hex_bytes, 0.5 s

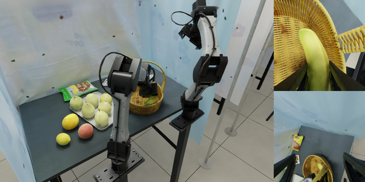R 284 350 949, 4 74 67, 74 43 -52, 91. L 93 641 867, 41 80 45, 91 -34 -23, 39. Camera 719, 0 58 82, 100 1 0

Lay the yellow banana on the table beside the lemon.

80080080080080080010E90A7857B3807A2693BB5F
